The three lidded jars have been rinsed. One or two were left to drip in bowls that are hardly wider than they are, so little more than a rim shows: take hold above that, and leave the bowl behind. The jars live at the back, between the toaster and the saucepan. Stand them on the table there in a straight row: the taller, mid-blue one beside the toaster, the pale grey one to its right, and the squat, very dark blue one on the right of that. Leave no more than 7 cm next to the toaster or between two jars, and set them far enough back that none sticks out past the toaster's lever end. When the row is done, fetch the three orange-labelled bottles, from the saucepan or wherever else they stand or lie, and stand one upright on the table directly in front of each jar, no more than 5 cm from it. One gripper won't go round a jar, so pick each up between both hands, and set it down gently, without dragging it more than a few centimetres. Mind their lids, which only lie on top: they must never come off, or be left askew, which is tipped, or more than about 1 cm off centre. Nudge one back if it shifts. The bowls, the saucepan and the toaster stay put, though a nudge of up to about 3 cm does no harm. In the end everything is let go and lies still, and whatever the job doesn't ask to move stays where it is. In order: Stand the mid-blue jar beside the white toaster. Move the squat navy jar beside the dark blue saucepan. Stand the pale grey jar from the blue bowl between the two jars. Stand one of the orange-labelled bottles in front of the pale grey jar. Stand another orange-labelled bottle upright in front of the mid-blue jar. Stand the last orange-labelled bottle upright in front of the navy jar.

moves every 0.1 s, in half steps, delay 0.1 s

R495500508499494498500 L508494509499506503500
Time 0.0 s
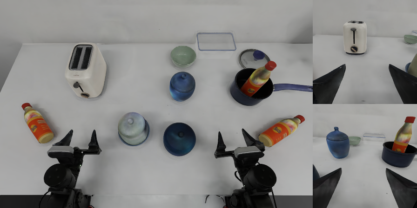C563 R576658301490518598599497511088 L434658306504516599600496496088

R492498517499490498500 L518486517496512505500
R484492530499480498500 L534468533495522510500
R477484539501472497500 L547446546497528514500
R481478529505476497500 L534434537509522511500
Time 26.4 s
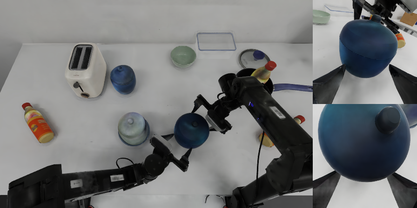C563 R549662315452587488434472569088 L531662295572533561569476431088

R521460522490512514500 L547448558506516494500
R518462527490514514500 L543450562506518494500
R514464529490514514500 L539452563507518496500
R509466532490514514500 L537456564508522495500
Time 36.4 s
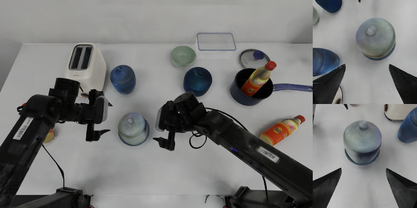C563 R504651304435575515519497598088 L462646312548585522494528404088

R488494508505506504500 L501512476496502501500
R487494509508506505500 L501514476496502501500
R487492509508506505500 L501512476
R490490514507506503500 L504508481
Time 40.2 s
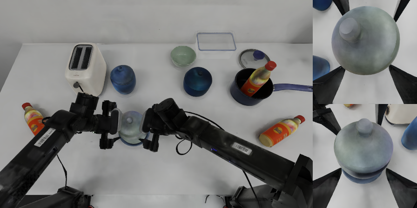C563 R491658306434572519522495597088 L469659309547585522493529405088

R471428500507492517500 L533446485501514483500
R473430499508492516500 L533448485501512483500
R472442497508492516500 L533460485499512484500
R473454499507492517500 L533472485499512484500
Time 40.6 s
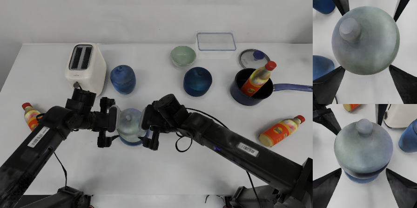C563 R491652306434572519522495597088 L470653309547585523493529405088

R471462500507492517500 L534480487499512484500
R471464500507492517500 L533480488499514484500
R471464500508492516500 L533480488499512484500
R471462500508492516500 L533480488499512484500
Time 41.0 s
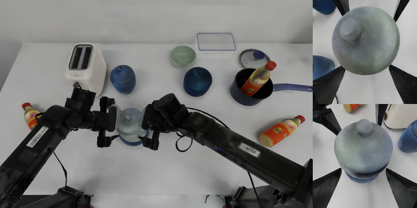C563 R491651306433572519522495597088 L470652309547585522493529405088

R471464500508492516500 L533482488499512484500
R472466501508492516500 L533482488499512484500
R479462511505492516500 L539476498499512484500
R484458523505492516500 L545472511499512484500
R494454542505490516500 L556466530498510482500
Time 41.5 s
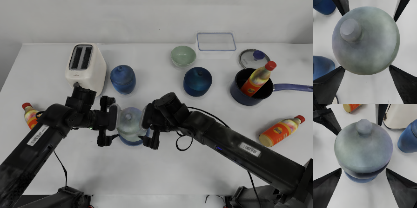C563 R492650307433572519522495597088 L470652310547585522492529405088

R500452555504488514500 L563464542498510482500
R504456562504486514500 L571466549498510482500
R506460563503486512500 L573470550497510485500
R501466552503486512500 L570474541496510483500
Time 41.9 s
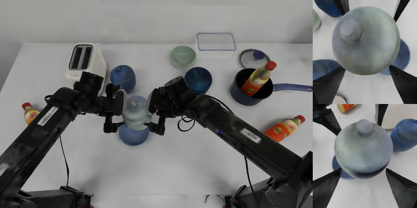C563 R497647319434573518521495598088 L476649322547585523494529404088

R500472550504486514500 L571478539496512483500
R502476554503486515500 L573482543496512483500
R500478550504484514500 L573484538498510482500
R497484550503484512500 L575488537496510483500
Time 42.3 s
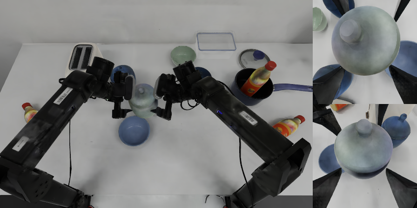C563 R503646331434573517520496598088 L482648334546586523495528404088

R499488553502484513500 L578490542496512483500
R496492548502484513500 L577494538495512482500
R494496545500484514500 L580498534495512482500
R495500547500484514500 L582500537495512482500
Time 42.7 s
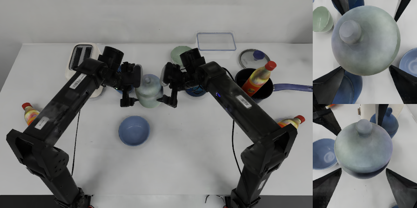C563 R509648344435574515518496598088 L487650346546586524497528404088

R491500542500484514500 L582500530495514482500
R490506540500484514500 L584504529495514482500
R490508543500482514500 L585506531498514482500
R482502524501484516500 L575500513498514482500
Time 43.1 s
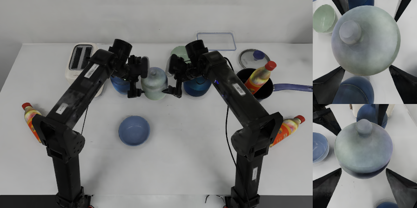C563 R515652355435575514517496598088 L493654357545586524498528404088

R475504514501484516500 L573502502497514481500
R476504518501484516500 L575502506498514482500
R475510521499484517500 L579508511498516482500
R473512513498486516500 L576510503495516482500
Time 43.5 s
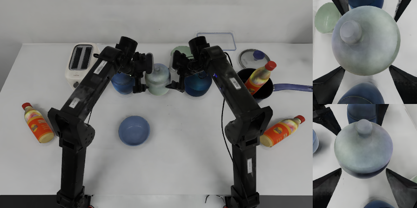C563 R518656363436575514515495599088 L497658365545586525500528404088

R468506502499486517500 L571506492495516482500
R464504500499486517500 L569502488497516481500
R461502495500486519500 L567500485498516482500
R458502491499486520500 L564500482500518481500
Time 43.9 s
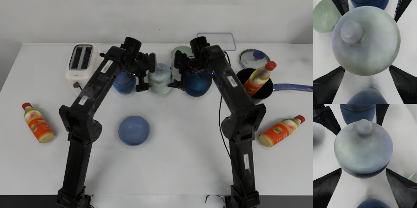C563 R520661367436576513515495599088 L499663368545586524500527404088

R457500490500486519500 L562498478500518481500
R456498488500486519500 L562498478500518481500
R455498486500486519500 L561498477500518481500
R455496486500486519500 L561496477500518481500
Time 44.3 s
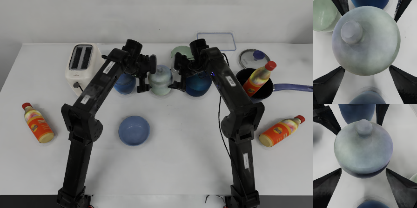C563 R521664367436576513515496599088 L499666369544586524500527404088

R455490486501486521500 L561490477500518481500
R457490485500488519500 L558490476500516481500
R460492483499488517500 L555492474498516482500
R463492484498490516500 L553492475496516483500
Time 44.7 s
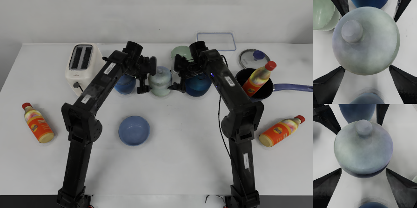C563 R521667368436576512514496599088 L499668369544586524500527404088

R465494483497490514500 L552496473495516484500
R463494484497490514500 L552496473495516484500
R463494484496490512500 L552496473495514484500
R463492484497490514500 L552496473495514484500
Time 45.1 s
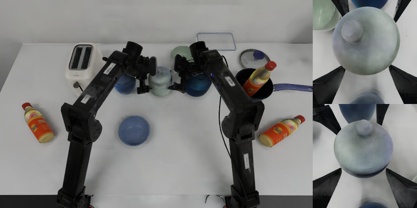C563 R521667368436576513514496599088 L499668369544586524500527404088

R463494484497490514500 L552496473495516484500
R463494484497490514500 L552496473495516484500
R463492484497490514500 L552496473495516484500
R463492484496490512500 L552496473495516484500
R463494484496490512500 L552496473495516484500
R465494483497490514500 L552494473495516484500
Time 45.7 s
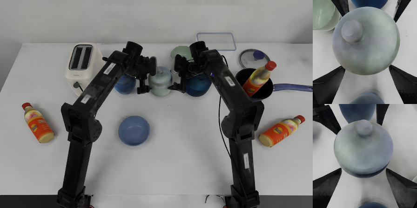C563 R521667368436576512514496599088 L499668369544586524500527404088

R463492484497490514500 L552494473495516484500
R464492485497490514500 L550496474495514484500
R476496489498494508500 L534496483498510489500
R488498496499496506500 L517498493498504494500
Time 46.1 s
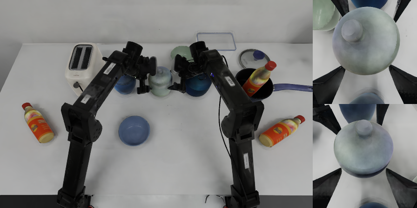C563 R521667368436576512514496599088 L499668369544586524500527404088

R499500498499498503500 L502500499501502497500
R510502501500500500500 L489500505500498500500
R512498500 L486496504
R515494497 L483492504
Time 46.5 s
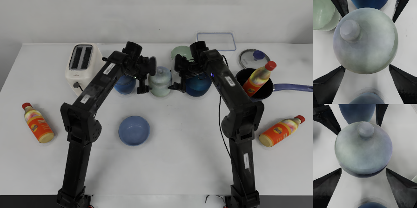C563 R521666368435575513514495599088 L499668369545586524500527404088

R517490493497504499500 L477478501501494502500
R520490490496508498500 L471466500501486502500
R527486487497516499500 L458452499499476503500
R534484487497520499500 L447450496495468503500
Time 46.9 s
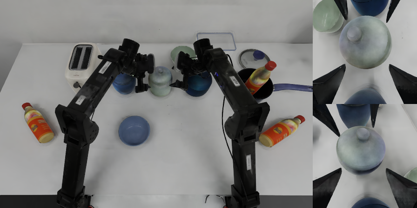C563 R523662368435574517517492598088 L497661367546585526503527404088

R533486493497520499500 L448462498495470503500
R536488493497520499500 L445464496493466504500
R542490487496524498500 L439462495493464504500
R541492490496522498500 L442468495493466504500
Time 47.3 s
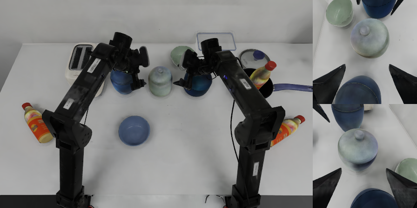C563 R529656367436572527529489595088 L491651365543585530518525405088

R542488491500524500500 L435468495493464504500
R546492487498526501500 L430470491491460504500
R539496491497522499500 L439480495492466505500
R541494490498522501500 L433482493492464505500
